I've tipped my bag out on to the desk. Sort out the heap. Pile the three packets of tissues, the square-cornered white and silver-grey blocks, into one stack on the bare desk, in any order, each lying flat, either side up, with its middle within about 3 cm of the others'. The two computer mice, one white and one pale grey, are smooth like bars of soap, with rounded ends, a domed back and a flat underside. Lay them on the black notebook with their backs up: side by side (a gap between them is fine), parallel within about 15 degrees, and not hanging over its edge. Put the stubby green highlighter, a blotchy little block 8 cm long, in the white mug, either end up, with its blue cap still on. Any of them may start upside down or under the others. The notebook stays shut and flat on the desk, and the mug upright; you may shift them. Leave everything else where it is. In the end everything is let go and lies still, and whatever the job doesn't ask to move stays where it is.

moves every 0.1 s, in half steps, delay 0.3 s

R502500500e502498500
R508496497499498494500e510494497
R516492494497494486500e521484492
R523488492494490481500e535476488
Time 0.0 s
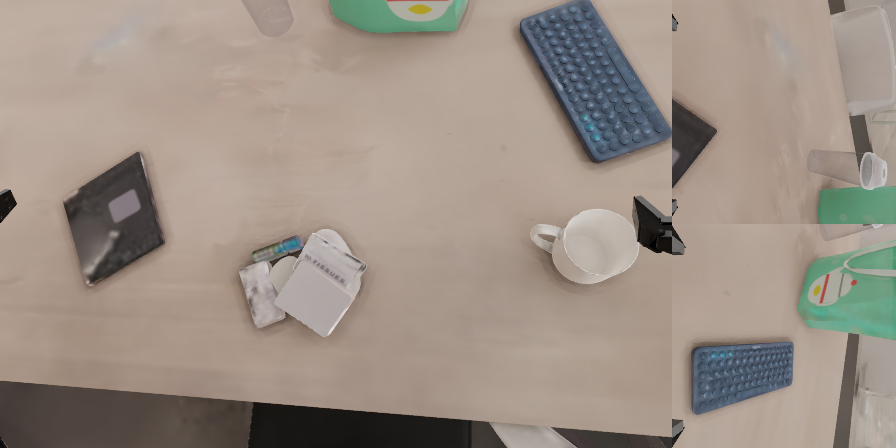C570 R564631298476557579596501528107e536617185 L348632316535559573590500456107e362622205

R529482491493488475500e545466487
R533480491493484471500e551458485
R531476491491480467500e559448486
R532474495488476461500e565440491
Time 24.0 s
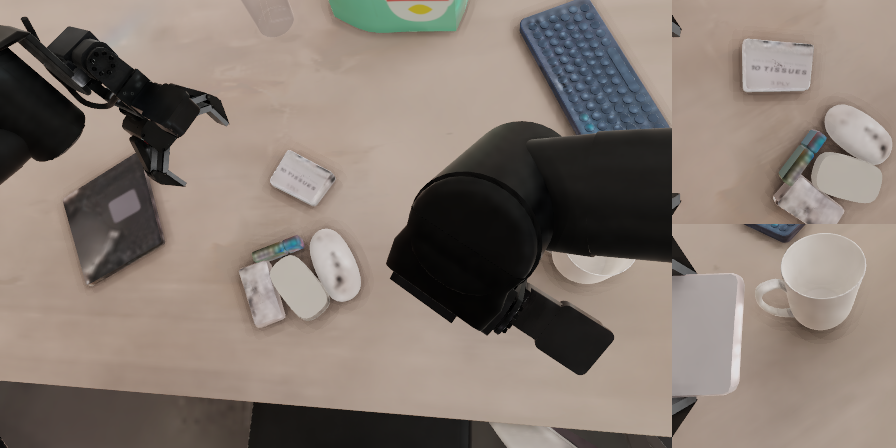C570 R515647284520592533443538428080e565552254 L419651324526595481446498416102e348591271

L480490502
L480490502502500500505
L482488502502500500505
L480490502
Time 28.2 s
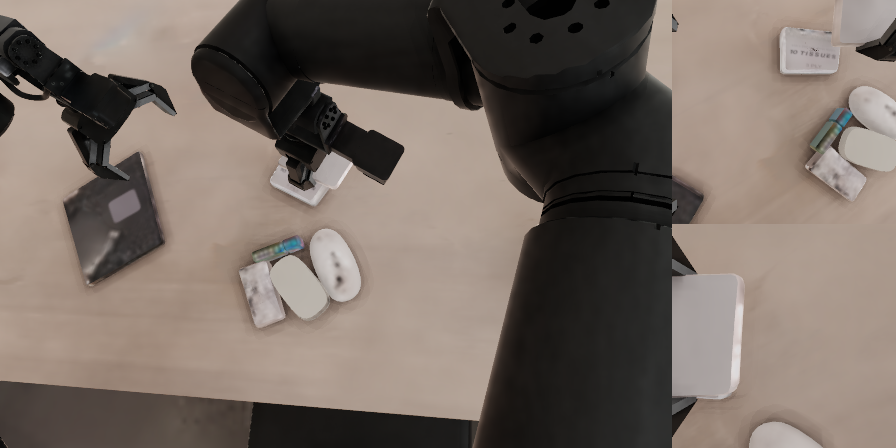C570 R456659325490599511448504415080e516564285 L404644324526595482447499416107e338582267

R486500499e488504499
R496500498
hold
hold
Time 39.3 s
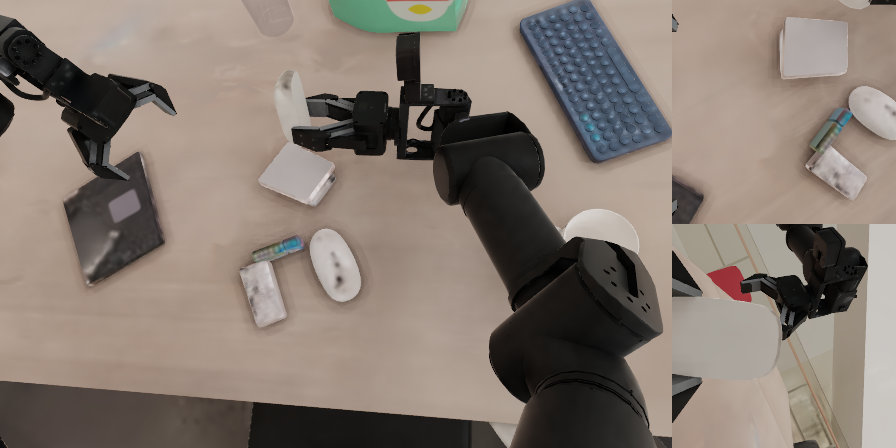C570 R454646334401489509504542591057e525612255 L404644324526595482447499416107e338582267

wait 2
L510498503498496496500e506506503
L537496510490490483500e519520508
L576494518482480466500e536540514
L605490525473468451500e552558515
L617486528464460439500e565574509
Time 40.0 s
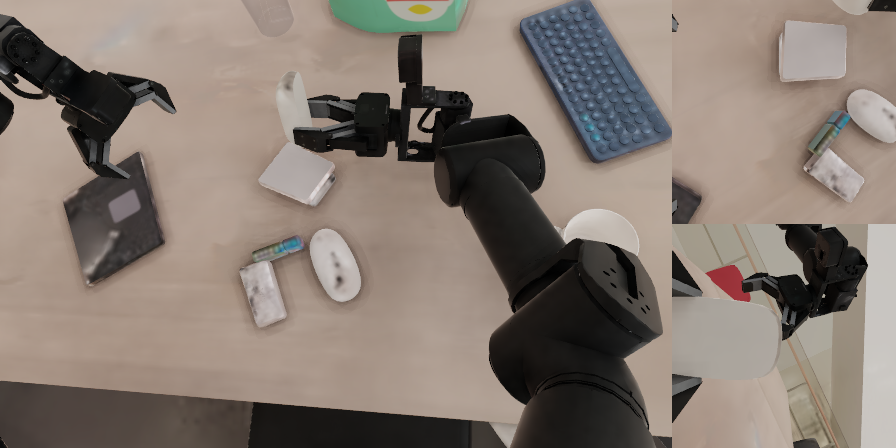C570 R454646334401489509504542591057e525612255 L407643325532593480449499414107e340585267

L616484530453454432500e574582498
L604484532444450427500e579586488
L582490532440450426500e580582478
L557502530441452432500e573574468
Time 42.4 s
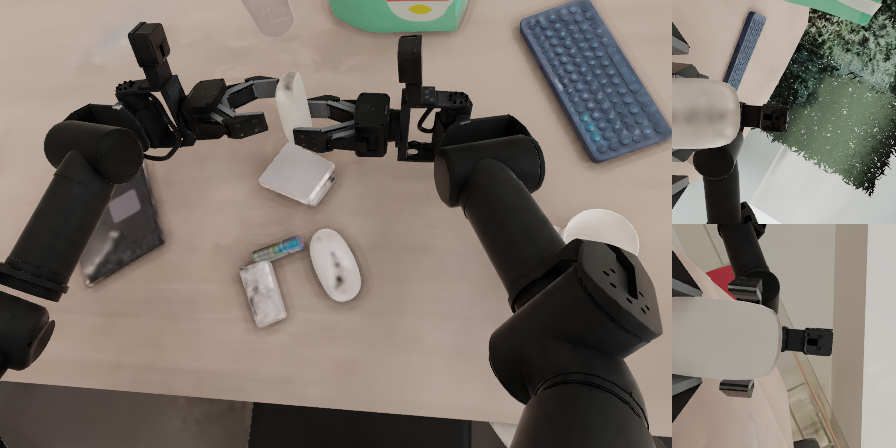C570 R454646334401489509504542591057e525612255 L452639337600499497497450413085e374617260

L512502499
L510502499
L510500499e494496503
L508500499e492496505
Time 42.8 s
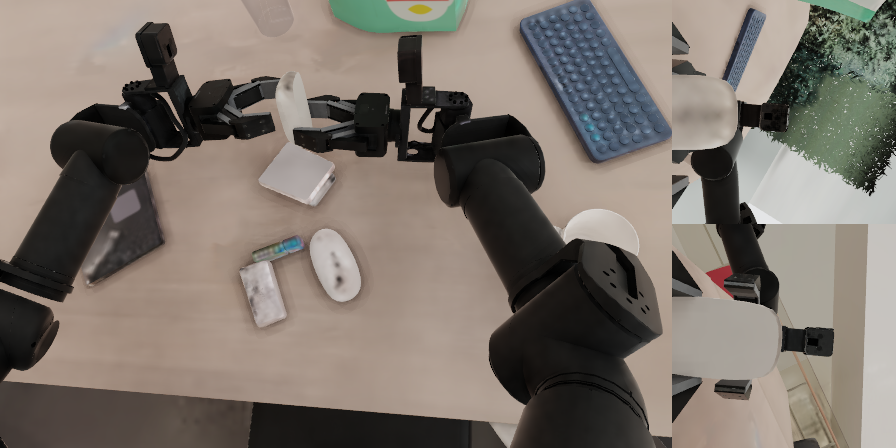C570 R454646334401489509504542591057e525612255 L455640337600499497497450413085e375617260

L504502500
L506502501
L508502501
L510500501
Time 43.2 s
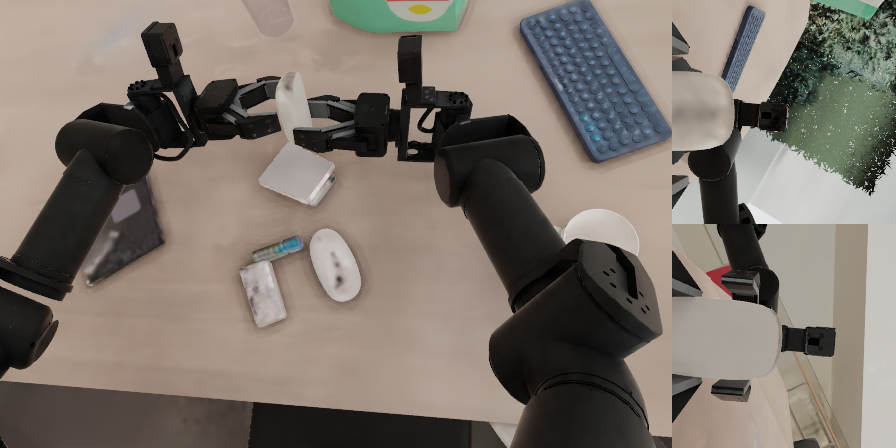C570 R454646334401489509504542591057e525612255 L456640337600499496496450413085e375617261

L512500499
L512500499
L510502499
L506502499500500500460
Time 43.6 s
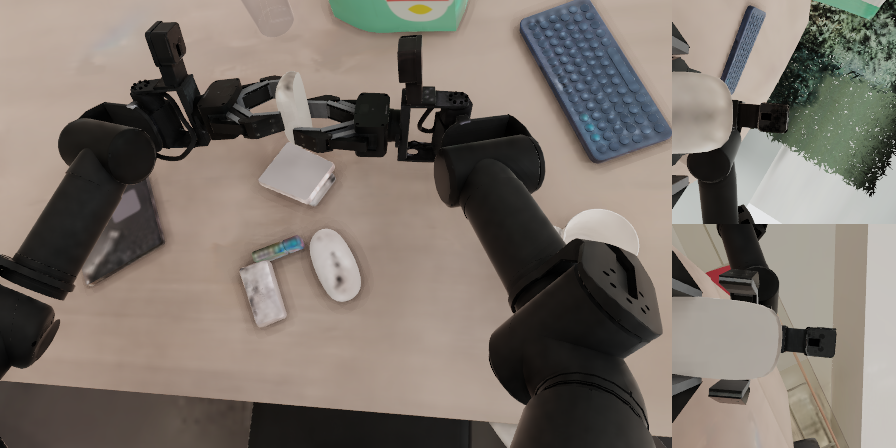C570 R454646334401489509504542591057e525612255 L458640337600499497497450413085e375617261

L502500500500498500460
L500500500500500500460e492496503
L500500498500502500460e492496505
L502500498500502500460
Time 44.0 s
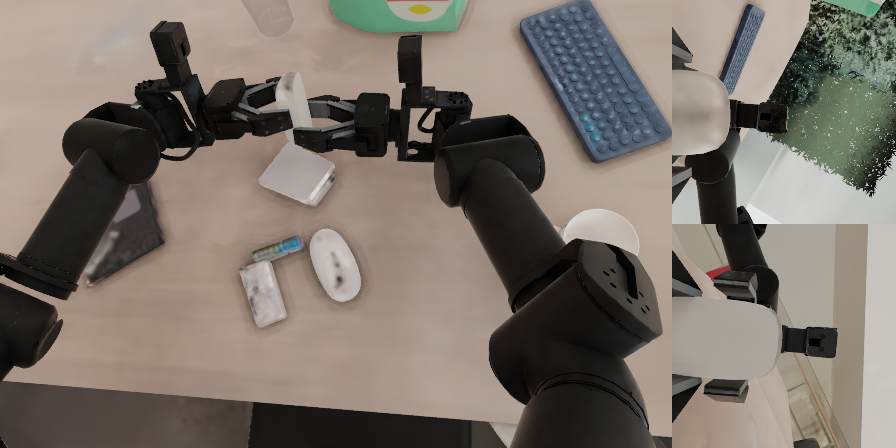C570 R454646334401489509504542591057e525612255 L459640337600499498498450413056e376617261

L502500498500500500460
hold
hold
hold
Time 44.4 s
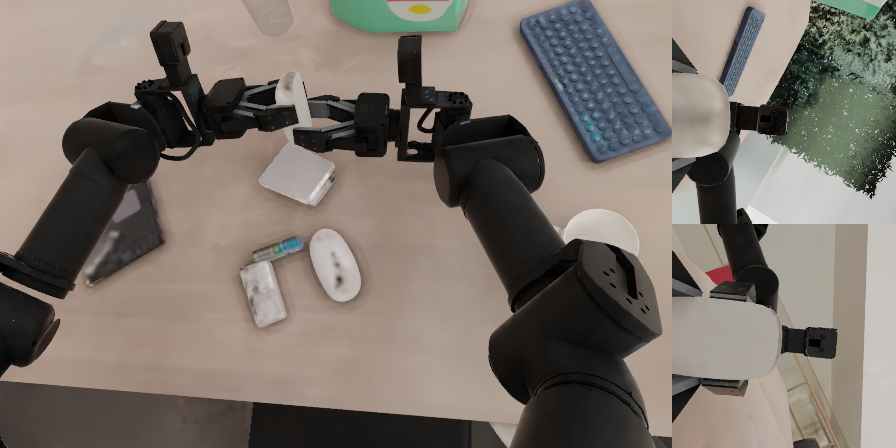C570 R454646334401489509504542591057e525612255 L459640337600499497497450413056e375617262

hold
R500500500500500500517
R500500500500500500517
R500500500500500500515
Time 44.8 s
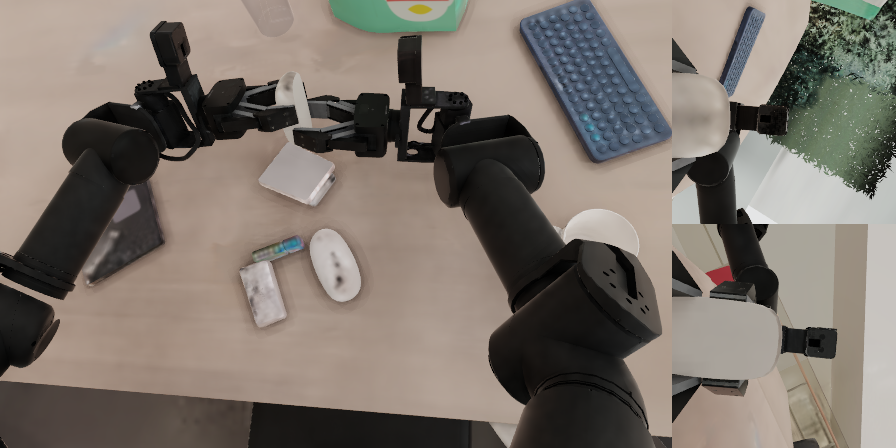C570 R454646334401489509504542591057e525612255 L459640337600499498497450413056e375617262

R500500500500500500505 L496500502
hold
hold
hold
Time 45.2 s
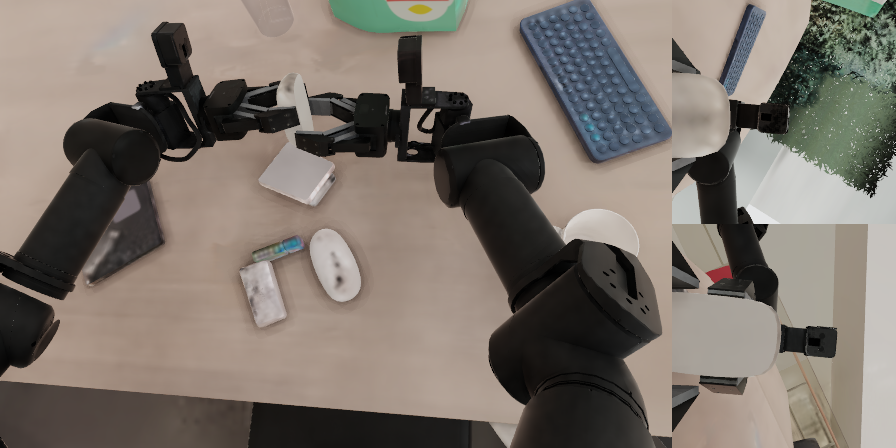C570 R454646334401489509504542591073e525612255 L460640337600499497497450413056e375617262

R522502498500500500517
R540504496500500500517
R540504498500500500513
R544484496500500500521
R554462496500500500518
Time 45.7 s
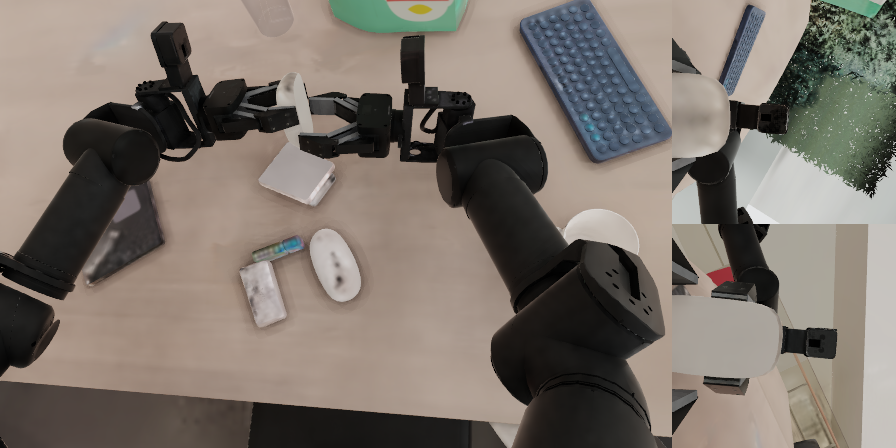C570 R458646333401489509504542591086e527611254 L459640337600499497497450413056e375617261

R540472498500500500513
R510490497
R496498496
hold
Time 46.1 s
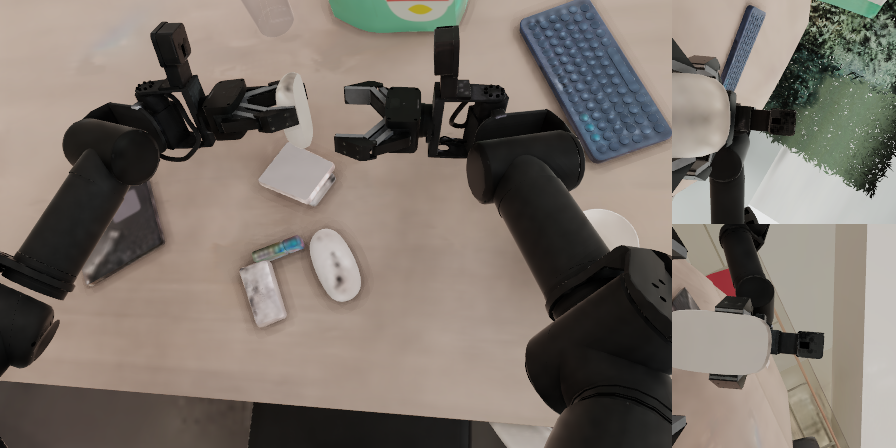C570 R467642333401490509504542591107e533610252 L459640337600499497497450413056e375617261

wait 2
L500500500500502504490e494496505
L496500500504504518490e477484514
L486502501507508533490e454468525
L469510495509512551490e433450533
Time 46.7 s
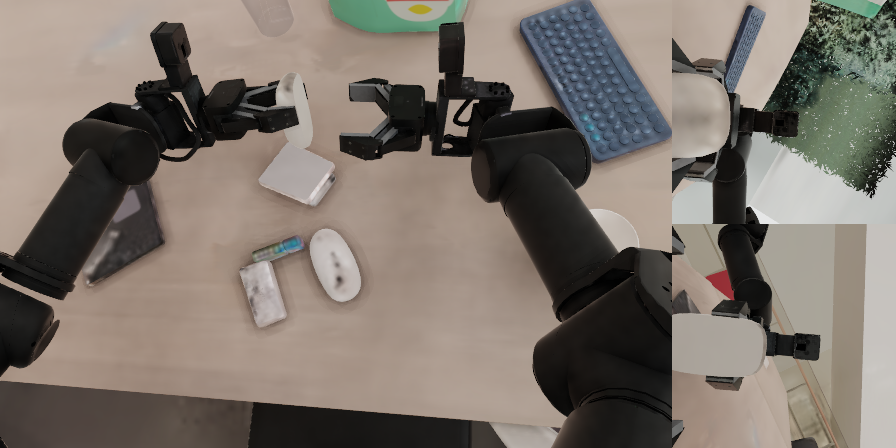C570 R466642333401489509504542591107e534610252 L459640337600500497497450414056e373615262

L446528485511512565490e417432533
L413548475514510577490e404418526
L370566463513506585490e397406515
L324574452509500590490e395398499
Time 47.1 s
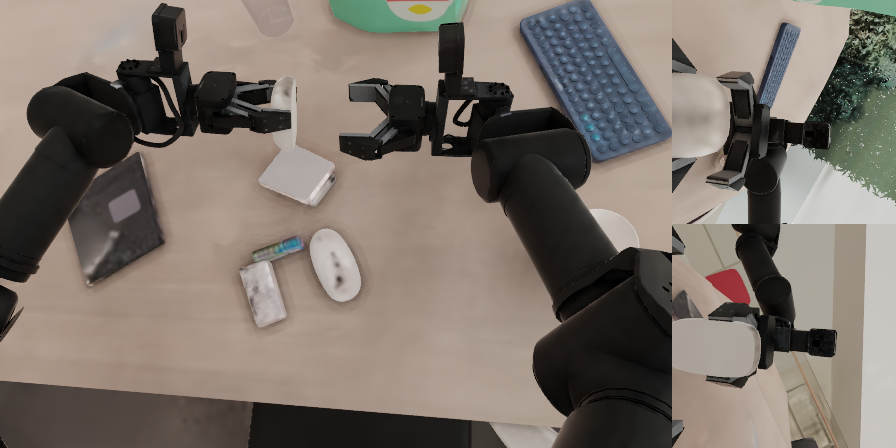C570 R466642333401489509504542591107e534610252 L453644336594534492509455411056e362606266

L287570439507496592490e400396482
L267556425505494588490e408400465
L268536415504492578490e419410452
L288518409501492566490e432424445
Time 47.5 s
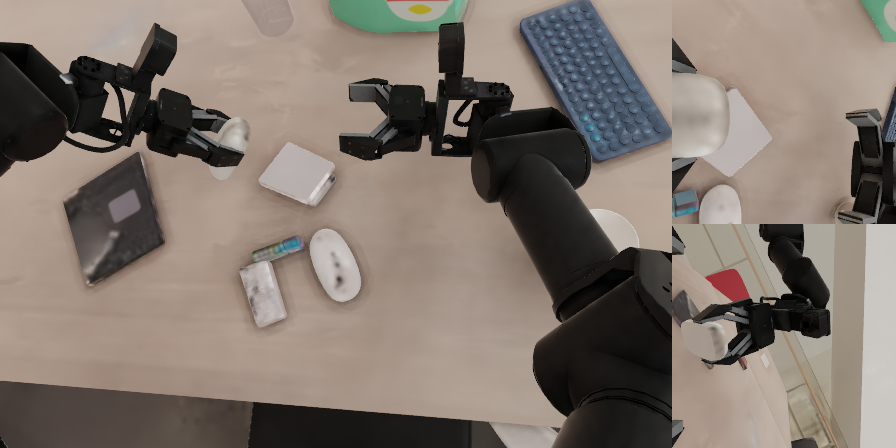C570 R466642333401489509504542591107e534610252 L418659327555583497533475409056e342588266

L322506412500492554490e448440445
L370498427498494538490e463456456
L425496451498496522490e479474470
L470496481499500508490e491490487
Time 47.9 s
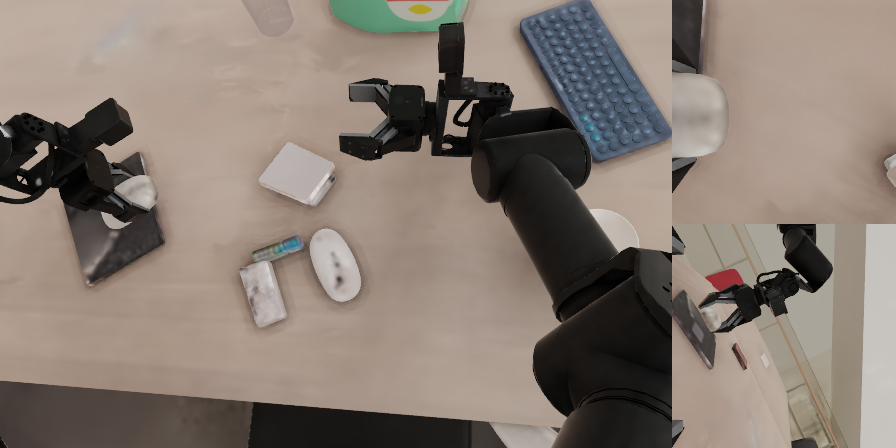C570 R466642333401489509504542591107e534610252 L375664310509600500546496411056e328573258

L495498494
hold
hold
hold
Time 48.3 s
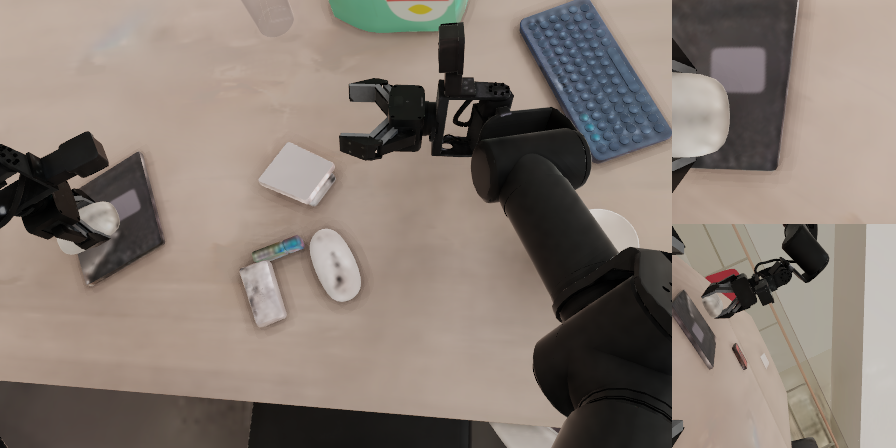C570 R466642333401489509504542591107e534610252 L366663304500600499547499412056e325569253

hold
L500512498
L504524498
L509530493
L510522495
L506522495
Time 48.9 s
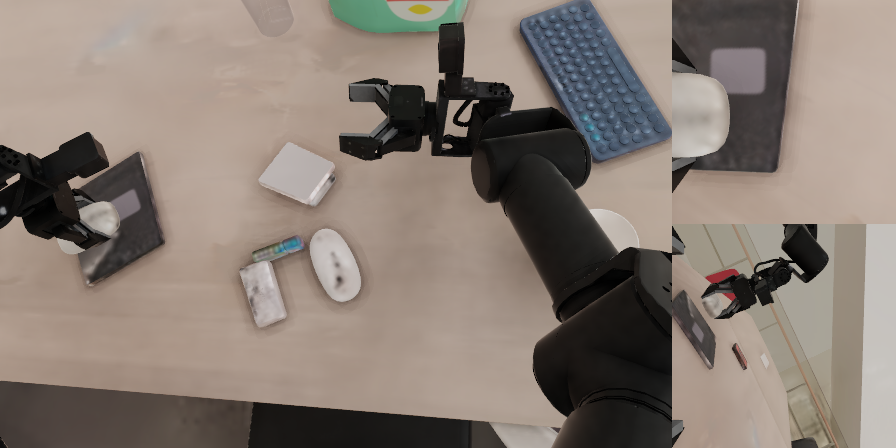C570 R466642333401489509504542591107e534610252 L366665304499600500547500412056e325570253

L504526498
L504530496
L504530498
L502532498
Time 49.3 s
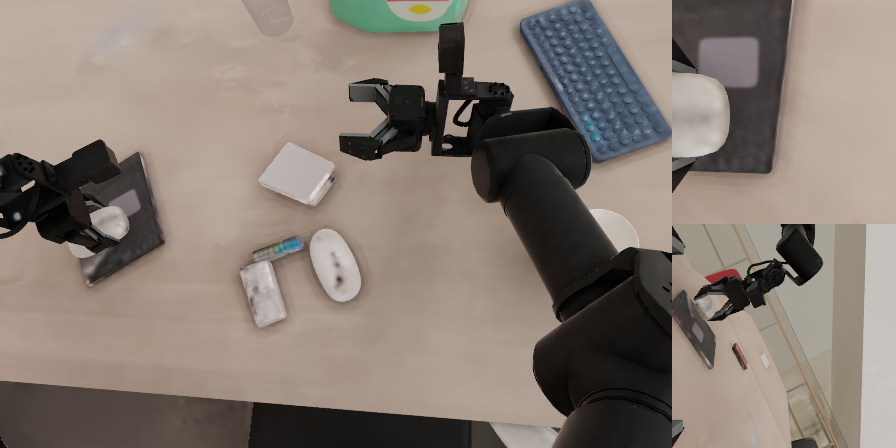C570 R466642333401489509504542591107e534610252 L367670303500600500547500412056e326572254

L500522498
L500516498
L502516502
L502512500500500500517
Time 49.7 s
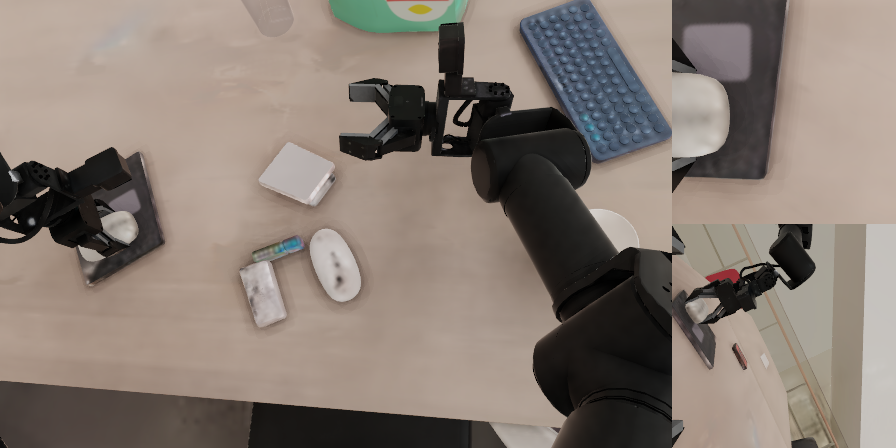C570 R466642333401489509504542591107e534610252 L367675302500600499547499412056e327574255

L500506500500500500517
L500502500500500500515
L500502500500500500505
hold
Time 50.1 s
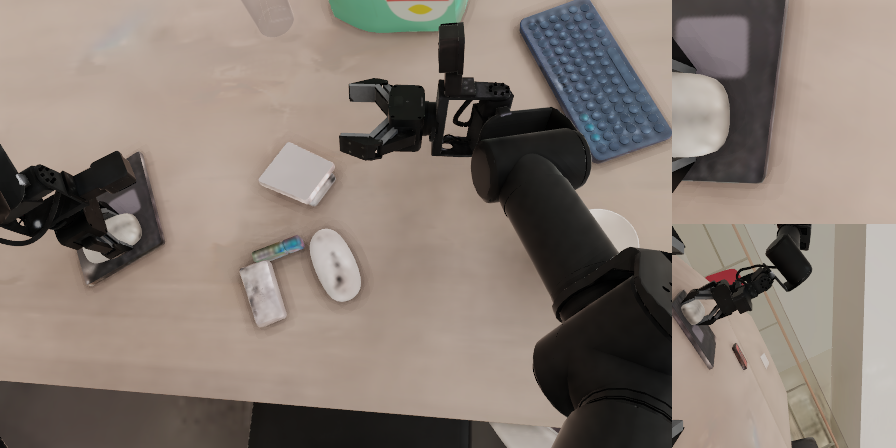C570 R466642333401489509504542591107e534610252 L367677303500600499547499412068e327575255

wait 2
L500488500
L502476500
L500468502
L500472504
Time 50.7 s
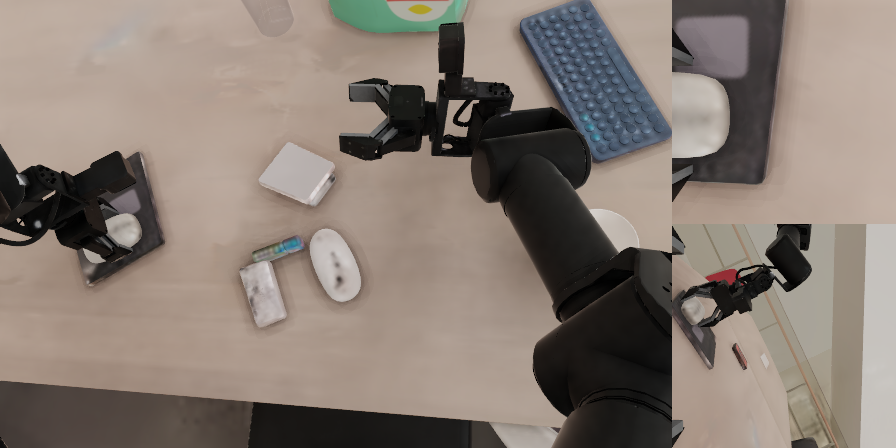C570 R466642333401489509504542591107e534610252 L367676303500600499547499412072e327574255

L500472502502500500511
L500468500500500500511
L500466502500498500508
L500466504
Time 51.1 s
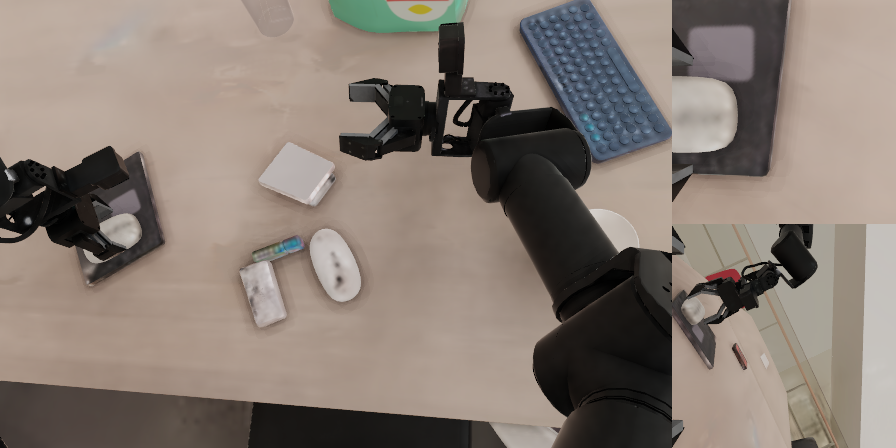C570 R466642333401489509504542591107e534610252 L367671302500600499547500412075e326572255

L498468504
L498476502
L500476502500500500524
L500472500500500500524e496478502
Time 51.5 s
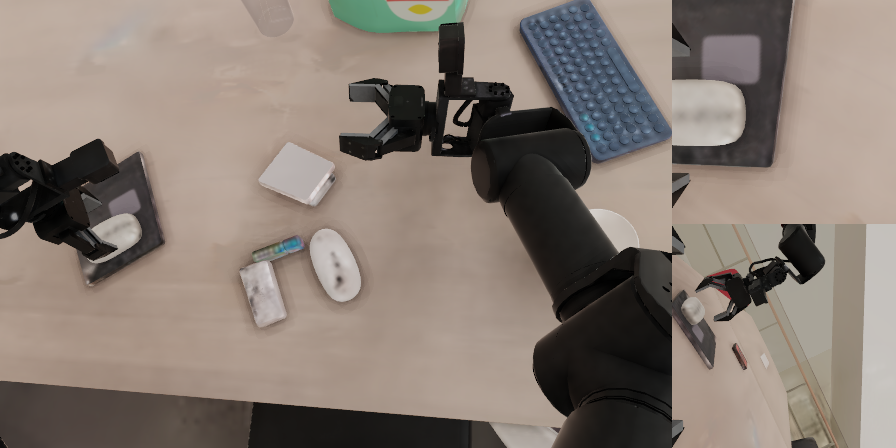C570 R466642333401489509504542591107e534610252 L367665303499600499547499412083e325570254

L500466502502500500517e496476500
L498466504502500500505
L500468502
L500478500
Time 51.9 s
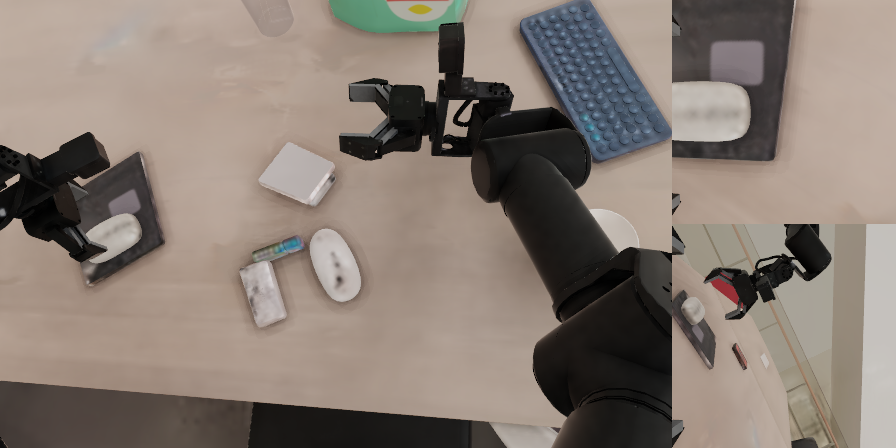C570 R466642333401489509504542591107e534610252 L367660302499600499547500412107e325568254

L500488502
L500496500
hold
hold
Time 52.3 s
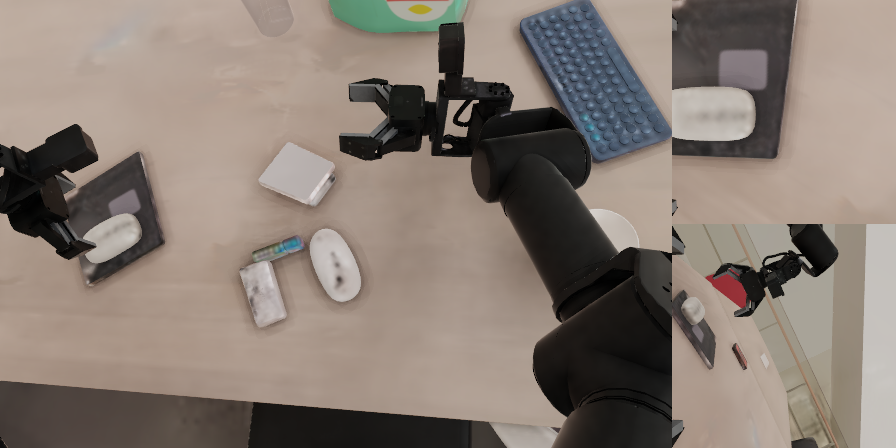C570 R466642333401489509504542591107e534610252 L367656303500600500547500412107e324566253

R496500496502498498500e500500500
R481500488506492495500e498500502
R459500474511484491500e493498509
R438498460519474486500e489496513
R422496448524466481500e486494518
R415498434530458479500e484492522
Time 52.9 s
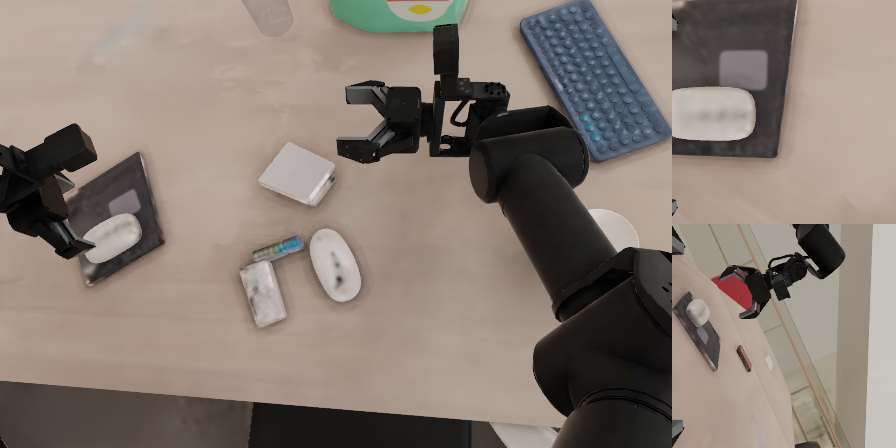C570 R463643330400493503500539592107e533610252 L367656303500600500547500412107e324565253

R412502423536452476500e482490524
R415508414540448474500e481488526
R422512405546444473500e481486526
R432520402549440473500e479484528
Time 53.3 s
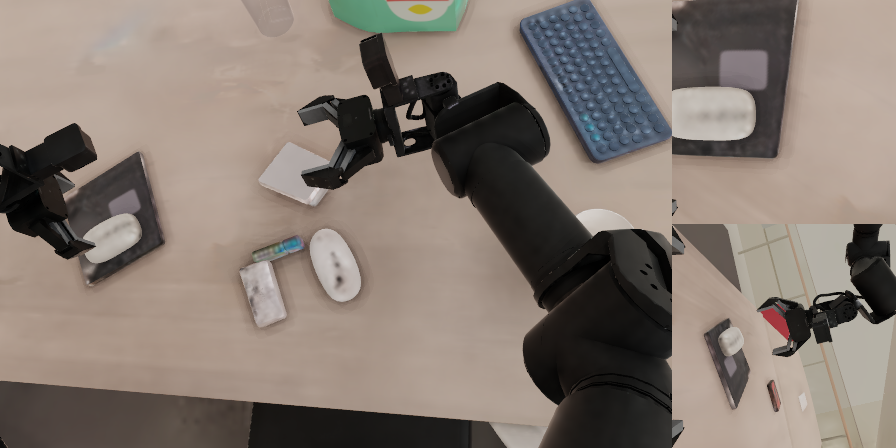C570 R447644317404511476479522595107e531608256 L367656303500600500547500412107e324565253

R442524401551438473500e477484529
R456530406553436472500e477482529
R471532415556436474500e477480529
R482534425558436476500e479480526
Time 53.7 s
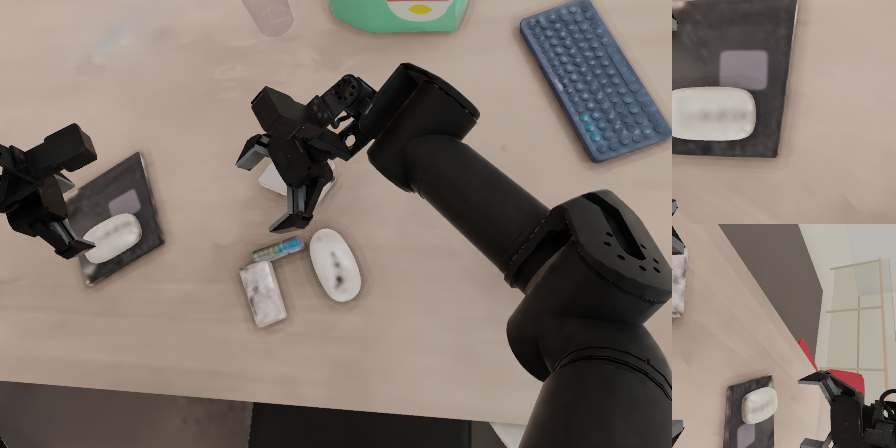C570 R433649297426543449443499582107e527606261 L367656303500600500547500412107e324565253

R493532436558436478500e479480526
R499530448556438480500e478478524
R506528463554442482500e480478524
R509524473552444483500e482478522
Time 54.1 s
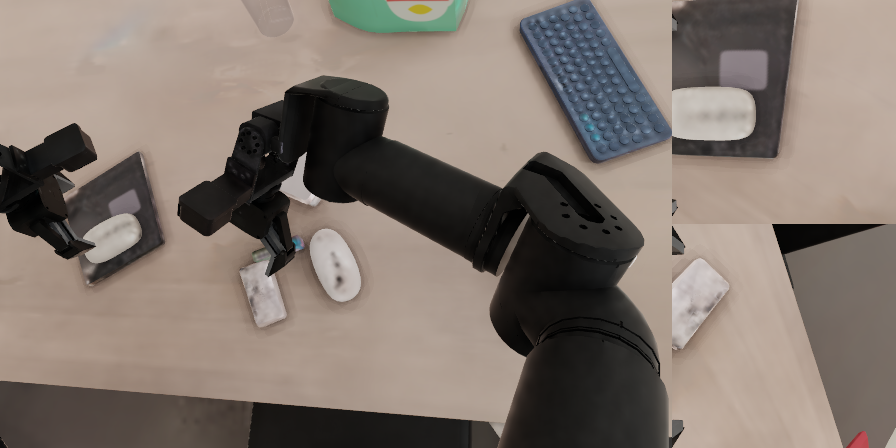C570 R430657282461576448412485544107e522602266 L367656303500600499547500412107e324565253

R510518483551448485500e482480520
R507512489545454487500e484482518
R506508495539460490500e486482516
R504504498533464493500e487484513
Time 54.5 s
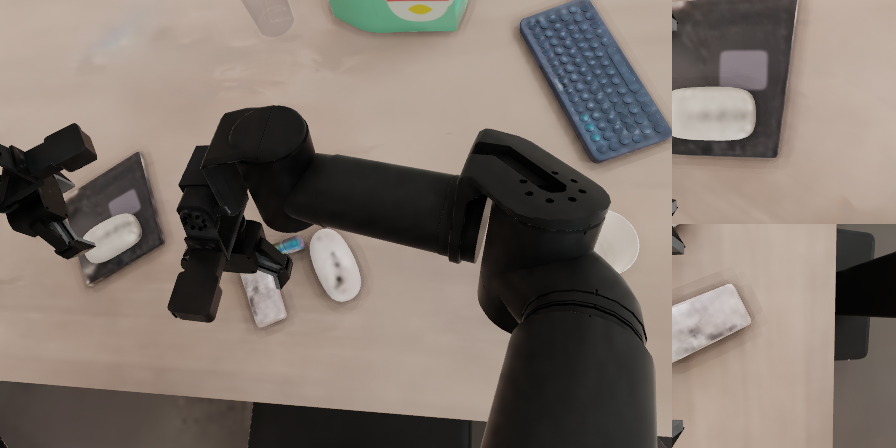C570 R431663276488595473401488501107e519598270 L367656303500600499547500412107e324565253

R504502500527472493500e491488511
R502500502520480496500e493490507
R500498502512488499500e496494504
R500498502506494499500e498496502
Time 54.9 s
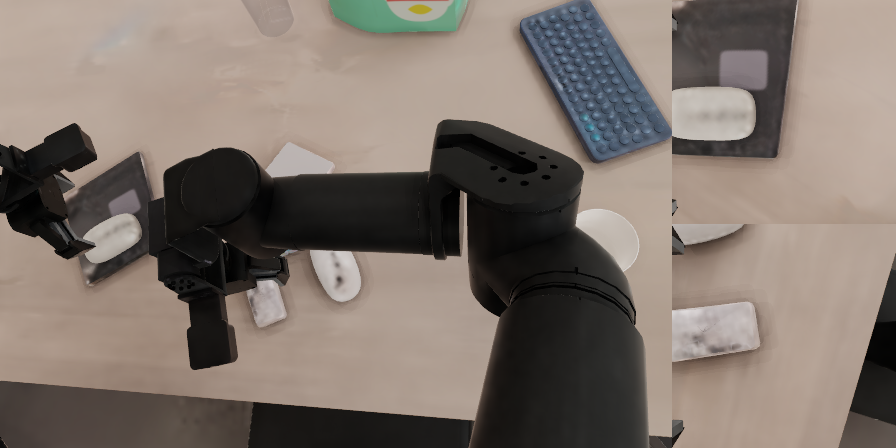C570 R433665276498600495403497475107e516596273 L367656303500600499547500412107e324565253

hold
hold
hold
hold
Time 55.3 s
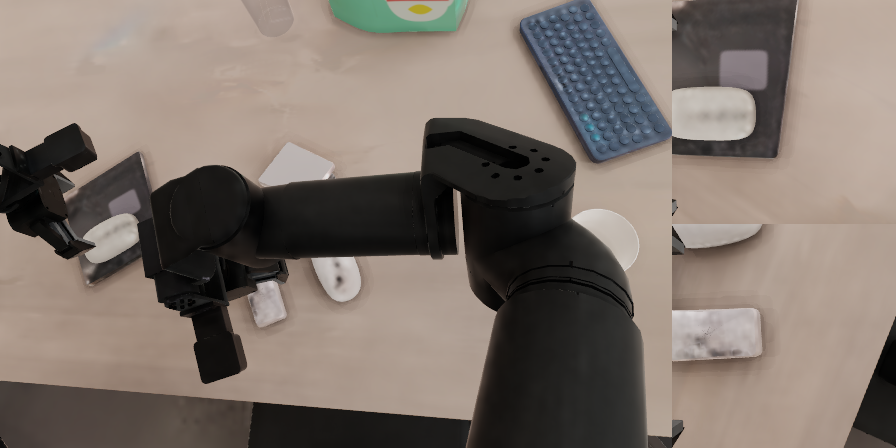C570 R433665276499600500404499470107e516595273 L367656303500600499547500412107e324565253

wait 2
R500516502500498498480
R502532502500498498480
R502544504500498498470
R502548500500498498481
R502546500500500498488
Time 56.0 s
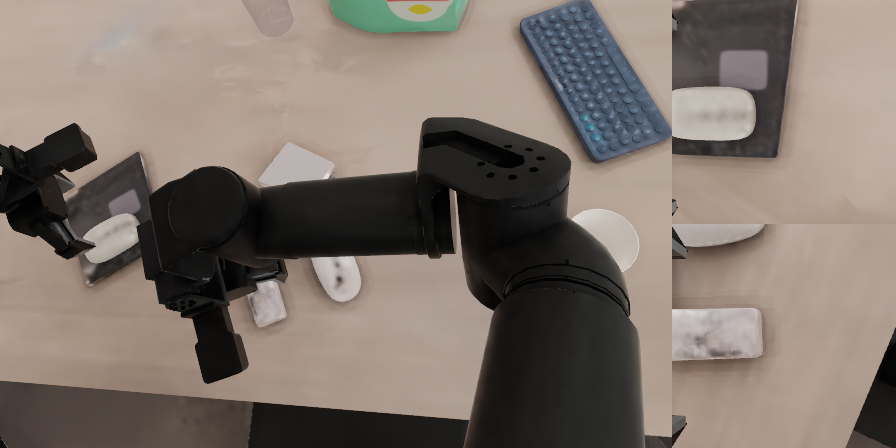C570 R432667276500600501405500469092e515595273 L367656303500600499547500412107e324565253

R502542498
R502534498
R502528498
R502516498498500500460
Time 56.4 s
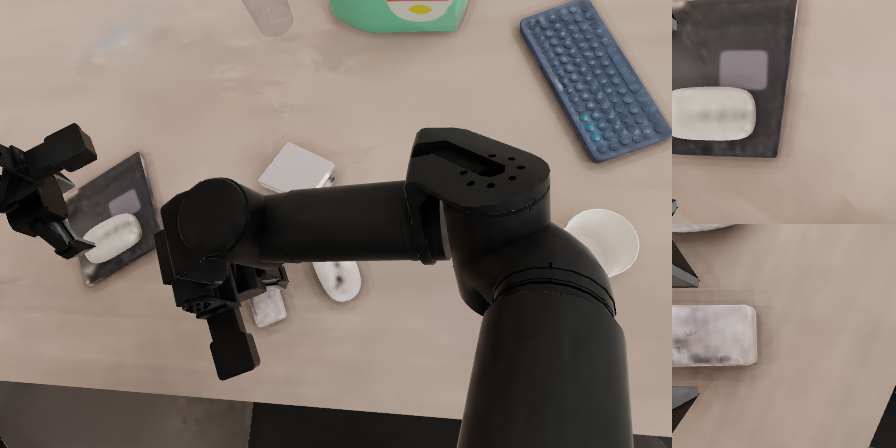C570 R433676277501600501405501468073e513597272 L367656303500600499547500412107e324565253

R502506498498500500460e499510492
R500502500500502500460e501510492
R500502500500502500460
R500502502500502500460
